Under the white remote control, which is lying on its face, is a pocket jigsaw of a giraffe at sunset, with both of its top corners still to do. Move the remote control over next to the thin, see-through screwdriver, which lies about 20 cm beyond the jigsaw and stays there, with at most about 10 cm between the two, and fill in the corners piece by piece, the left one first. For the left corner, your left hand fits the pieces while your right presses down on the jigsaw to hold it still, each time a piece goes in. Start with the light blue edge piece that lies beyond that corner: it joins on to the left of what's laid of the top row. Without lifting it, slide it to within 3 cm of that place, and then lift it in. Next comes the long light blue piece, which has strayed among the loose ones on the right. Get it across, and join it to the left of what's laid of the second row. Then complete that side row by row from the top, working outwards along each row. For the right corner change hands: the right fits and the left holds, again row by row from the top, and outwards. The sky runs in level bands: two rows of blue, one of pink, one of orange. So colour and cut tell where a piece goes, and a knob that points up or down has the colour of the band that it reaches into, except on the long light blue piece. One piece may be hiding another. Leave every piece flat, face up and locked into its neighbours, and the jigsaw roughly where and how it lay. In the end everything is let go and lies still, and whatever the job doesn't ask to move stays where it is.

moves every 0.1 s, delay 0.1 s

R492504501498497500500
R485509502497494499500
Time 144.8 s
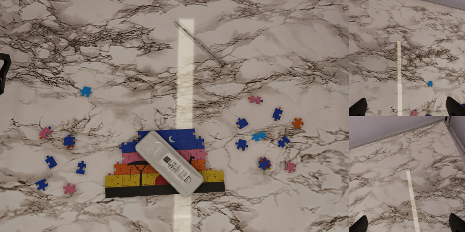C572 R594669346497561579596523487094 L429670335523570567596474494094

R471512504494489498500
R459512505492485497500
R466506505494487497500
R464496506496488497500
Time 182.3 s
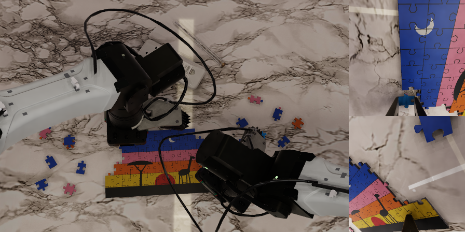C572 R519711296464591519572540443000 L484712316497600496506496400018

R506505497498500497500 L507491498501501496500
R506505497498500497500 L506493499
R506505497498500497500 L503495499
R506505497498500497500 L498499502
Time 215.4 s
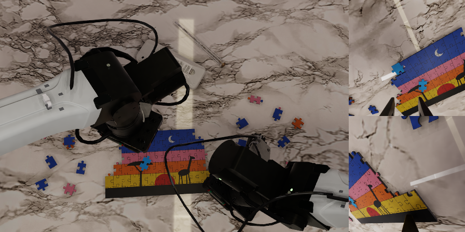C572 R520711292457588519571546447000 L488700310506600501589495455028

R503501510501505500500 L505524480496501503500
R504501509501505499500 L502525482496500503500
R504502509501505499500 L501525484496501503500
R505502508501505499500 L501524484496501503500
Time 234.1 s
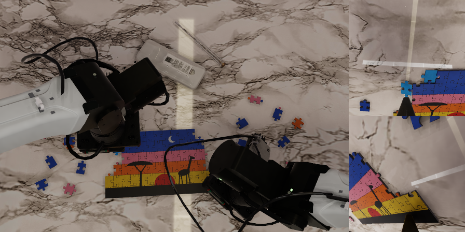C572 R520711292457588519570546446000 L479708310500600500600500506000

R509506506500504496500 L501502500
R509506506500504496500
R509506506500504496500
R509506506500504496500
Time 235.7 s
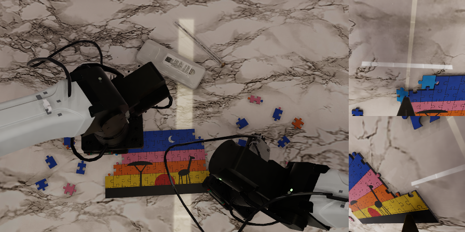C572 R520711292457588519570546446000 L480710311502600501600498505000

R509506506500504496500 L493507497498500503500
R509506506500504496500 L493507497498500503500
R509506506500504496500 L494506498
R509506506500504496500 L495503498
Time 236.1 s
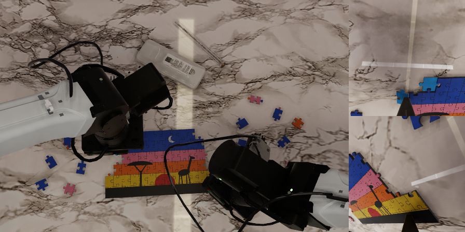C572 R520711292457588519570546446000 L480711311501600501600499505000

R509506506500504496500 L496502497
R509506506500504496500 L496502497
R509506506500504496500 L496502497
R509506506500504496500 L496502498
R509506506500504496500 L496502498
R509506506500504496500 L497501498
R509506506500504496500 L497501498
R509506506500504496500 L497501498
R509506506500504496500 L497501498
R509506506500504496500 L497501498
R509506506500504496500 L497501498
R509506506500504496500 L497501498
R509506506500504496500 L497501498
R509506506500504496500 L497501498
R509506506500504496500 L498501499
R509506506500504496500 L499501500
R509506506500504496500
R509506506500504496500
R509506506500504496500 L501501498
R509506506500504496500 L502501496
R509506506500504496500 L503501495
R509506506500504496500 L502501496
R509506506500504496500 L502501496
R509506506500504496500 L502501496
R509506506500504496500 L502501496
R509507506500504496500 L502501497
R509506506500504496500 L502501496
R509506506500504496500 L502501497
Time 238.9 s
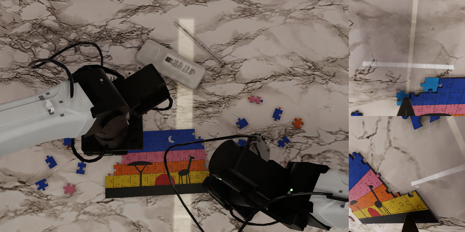C572 R520711292457588519570546446000 L480712311500600501600500505000

R509506506500504496500 L502501497
R509506506500504496500 L502501497
R509506506500504496500 L502501497
R509506506500504496500 L502501497
R509506506500504496500 L502501497
R509506506500504496500 L502501497
R509506506500504496500 L502501497
R509506506500504496500 L502501497
R509506506500504496500 L502501497
R509506506500504496500 L502501497
R509506506500504496500 L502501497
R509506506500504496500 L501501498
R509506506500504496500 L499501500
R509506506500504496500
R509507506500504496500
R509506506500504496500 L501501498
R509506506500504496500 L502501496
R509506506500504496500 L502501496
R509506506500504496500 L502501496
R509506506500504496500 L502501496
R509506506500504496500 L502501496
R509506506500504496500 L502501495
R509506506500504496500 L502501496
R509506506500504496500 L502501496
R509506506500504496500 L502501496
R509506506500504496500 L502501495
R509506506500504496500 L502501496
R509506506500504496500 L502501496
R509506506500504496500 L502501496
R509507506500504496500 L502501496
R509506506500504496500 L502501496
R509506506500504496500 L502501496
R509506506500504496500 L502501495
R509507505500504496500 L502501496
R509506506500504496500 L502501496
R509506506500504496500 L502501496
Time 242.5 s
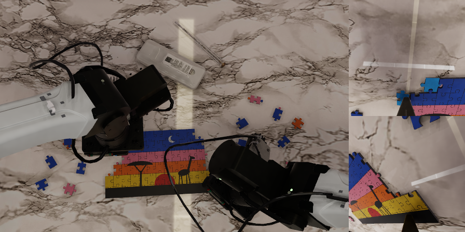C572 R520711292457588519570546446000 L480712311499600501600500505000

R509506506500504496500 L501501498
R509506506500504496500 L500501500
R509506506500504496500
R509506506500504496500
R509506506500504496500 L501501498
R509506506500504496500 L502501496
R509506506500504496500 L502501495
R509506506500504496500 L503501495
R509507506500504496500 L503501495
R509506506500504496500 L503501495
R509506506500504496500 L504500497
R509506506500504496500 L505499498
R509506506500504496500 L505499498
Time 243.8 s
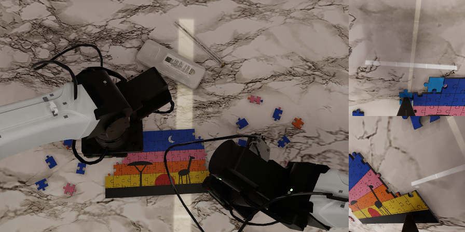C572 R520711292457588519570546446000 L479712310498600500600502505000

R509506506500504496500 L505499498
R509506506500504496500 L504499499
R509506506500504496500 L504499499
R509506506500504496500 L504499499
R509506505500504496500 L504499499
R509506506500504496500 L504499499
R509506506500504496500 L504499499
R509506506500504496500 L504499499
R509506506500504496500 L504499499
R509506506500504496500 L504499499
R509506506500504496500 L504499500
R509506506500504496500 L504499500
R509506506500504496500 L503499500
R509506506500504496500 L501499500
R509506506500504496500 L499500501
R509506506500504496500 L499497501
R509506506500504496500 L499494501
R509506506500504496500 L499494501
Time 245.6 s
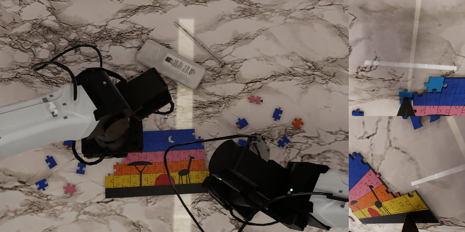C572 R520711292457588519570546446000 L479712310498600501600502506000

R509506506500504496500 L499494501
R509506506500504496500 L499483501
R509506506500504496500 L499472501
R509506506500504496500 L499463501
R509506506500504496500 L499455506503500498500
R509506505500504496500 L502454514506499496500
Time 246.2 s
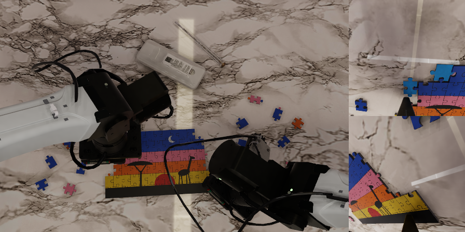C572 R520711292457588519570546446000 L478710305495600493600505504000

R509506506500504496500 L502458517508499496500
R509506506500504496500 L502470519508499496500
R509506506500504496500 L502480519508499497500
R509506506500504496500 L503485520508499497500
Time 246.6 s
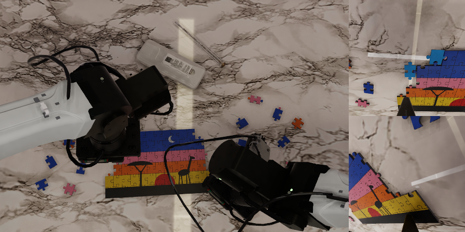C572 R520711292457588519570546446000 L478705304496600493600504504000

R509506506500504496500 L504488521508499497500
R509506506500504496500 L504491521508499497500
R509506506500504496500 L504494521508499497500
R509506506500504496500 L504494521508499497500
R509506506500504496500 L503494521508499497500
R509506506500504496500 L502493520508499498500
R509506505500504496500 L501493519508499498500
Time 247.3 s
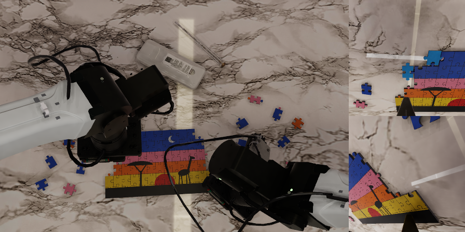C572 R520711292457588519570546446000 L479706305498600494600503504000

R509506506500504496500 L500493519508499498500
R509506506500504496500 L500493519507499498500
R509506506500504496500 L500493517507499498500
R509506506500504496500 L499493514506499499500
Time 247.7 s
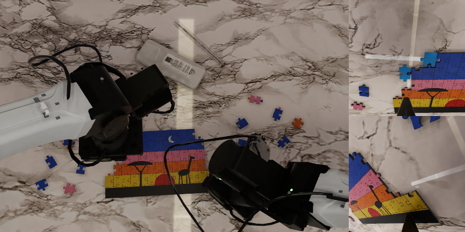C572 R520711292457588519570546446000 L480706306499600495600501504000

R509506506500504496500 L499493512505499500500
R509506506500504496500 L498494509504499500500
R509506506500504496500 L499493507
R509506506500504496500 L501494504
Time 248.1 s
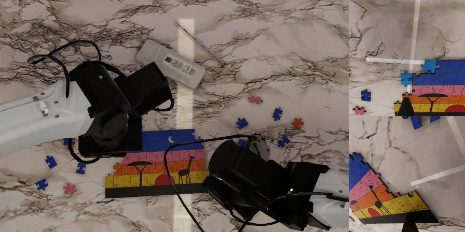C572 R520711292457588519570546446000 L479705308498600499600502505000

R509506505500504496500 L502495502
R509506506500504496500 L503497501
R509506506500504496500 L503498500
R509506506500504496500 L502499500
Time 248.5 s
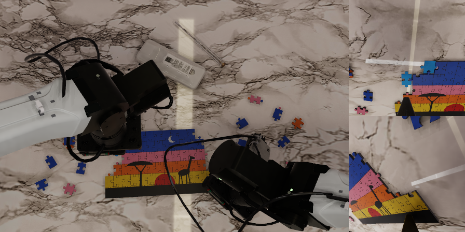C572 R520711292457588519570546446000 L479704309499600500600501505000

R509506506500504496500 L502499500
R509506506500504496500
R509506506500504496500
R509506506500504496500
R509506506500504496500
R509507505500504496500
R509506506500504496500 L496496497499495500508
R509507506500504496500 L492492495499491500508
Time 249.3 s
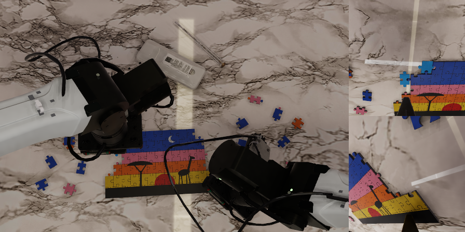C572 R520711292457588519570546446000 L479704309499600501600501505000

R509506506500504496500 L485492490499483499511
R509506505500504496500 L477494485498476499506
R509506506500504496500 L469500481497472500510
R509506506500504496500 L468506481497469501506
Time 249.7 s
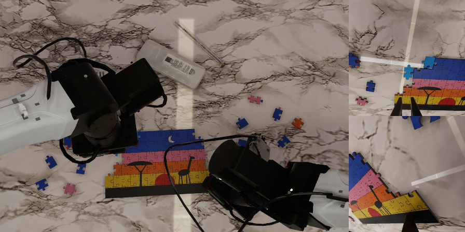C572 R520711292457588519570546446000 L475699307501600502598498520013

R509506506500504496500 L470509482497469501510
R509506505500504496500 L472509483497468500506
R509506506500504496500 L475509486498468500510
R509506506500504496500 L478508488498467499506
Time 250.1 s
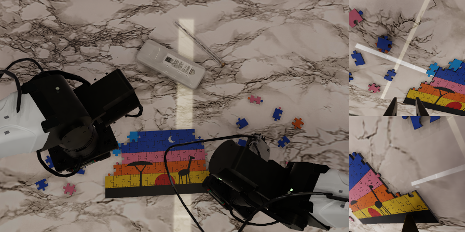C572 R520711292457588519570546446000 L467700303501600501589499546024

R509507506500504496500 L485515492498469500510
R509506506500504496500 L489522494498471500507
R509506506500504496500 L493526496498475501505
R509506505500504496500 L493526497498478501500
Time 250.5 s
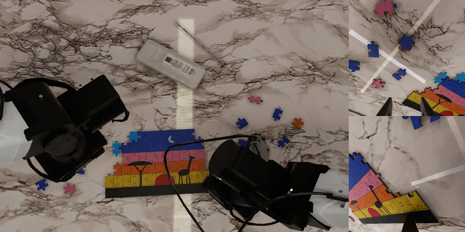C572 R520711292457588519570546446000 L465701302503600502574497567034

R509506506500504496500 L494524497498480501500
R509506505500504496500 L493525497497482502500
R509506506500504496500 L492525496497482502500
R509506506500504496500 L491523496497486503500
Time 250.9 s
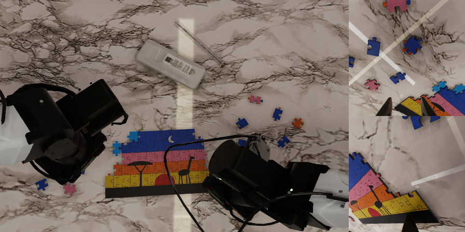C572 R520711292457588519570546446000 L465703302505600504563494578034

R509506506500504496500 L490525495496486504500
R509506505500504496500 L490526494496485504500
R509506506500504496500 L490525494496487504500
R509506506500504496500 L489523493496490505500
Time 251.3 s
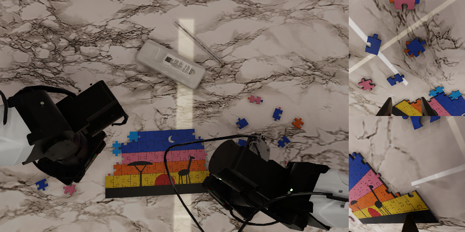C572 R520711292457588519570546446000 L466706302506600504554493584034

R509506506500504496500 L489520494496494505500
R509506505500504496500 L489518494496496505500
R509506506500504496500 L489518493496497505500
R509506506500504496500 L489518493496497505500
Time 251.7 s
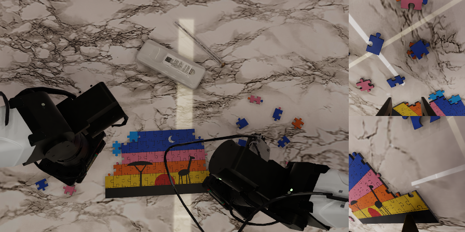C572 R520711292457588519570546446000 L465706302506600504551494586034

R509506506500504496500 L489516494496498505500
R509506506500504496500 L493510496498499503500
R509506506500504496500 L497504499
R509506505500504496500
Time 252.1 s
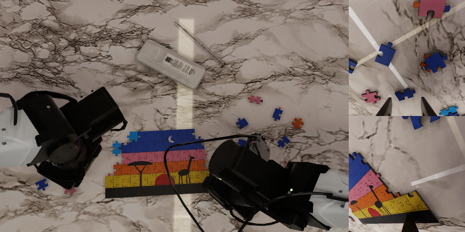C572 R520711292457588519570546446000 L463711301501600501549499587034

R509506505500504496500
R509506506500504496500
R509506506500504496500
R509506506500504496500
R509506506500504496500
R509507505500504496500
R509506506500504496500
R509506505500504496500
R509506506500504496500
R509506506500504496500 L501501500
R509506505500504496500 L501504500
R509506506500504496500 L501505500
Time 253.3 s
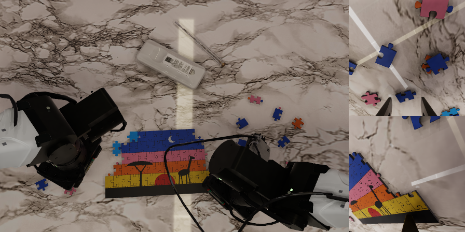C572 R520711292457588519570546446000 L463711301501600501549498587034

R509506506500504496500 L501506500
R509506506500504496500 L501506500
R509506506500504496500 L501506500
R509506505500504496500 L501505500
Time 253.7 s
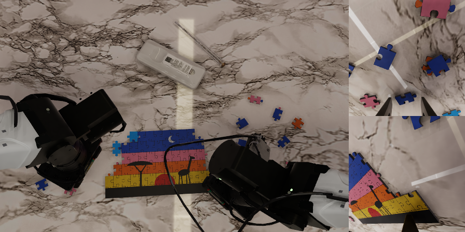C572 R520711292457588519570546446000 L463712301502600501549498587034

R509506506500504496500 L501504500
R509506506500504496500 L500504499
R509507506500504496500 L500504499
R509506506500504496500 L500504499
R509506506500504496500 L500503499
R509506505500504496500 L500503499
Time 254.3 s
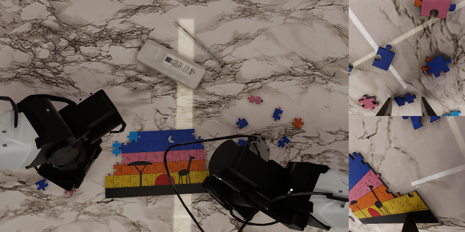C572 R520711292457588519570546446000 L463712301502600502549498587034

R509506505500504496500 L500502500
R509506506500504496500
R509506506500504496500
R509506505500504496500
R509506505500504496500
R509506506500504496500
R509506506500504496500 L500500500500500501495
R509506506500504496500 L500499500500500501495
R509506505500504496500 L500499500500500501495
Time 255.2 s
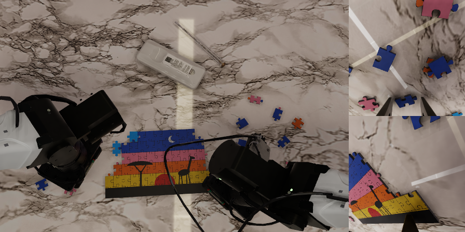C572 R520711292457588519570546446000 L462713301502600501549499587030

R509506505500504496500 L500499502500500500495
R509506506500504496500 L500496502500500500495
R509506505500504496500 L501493502501500500495
R509506505500504496500 L502493502501500500495
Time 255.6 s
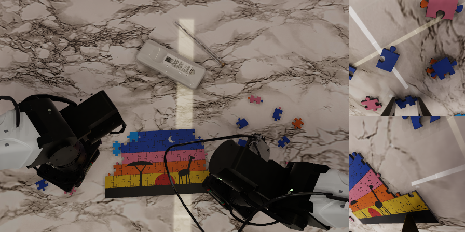C572 R520711292457588519570546446000 L462713300501600500549500587025

R509506506500504496500 L502493502501500499495
R509506506500504496500 L502493503501500499495
R509506505500504496500 L502493503501500499495
R509506506500504496500 L502483502501500499508
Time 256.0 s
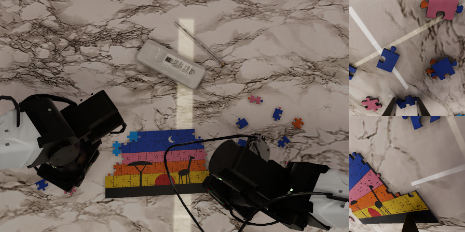C572 R520711292457588519570546446000 L462713300501600500549500587024

R509506505500504496500 L502473502
R509506505500504496500 L503466501
R509506506500504496500 L502461500
R509506506500504496500 L501467499501524499500
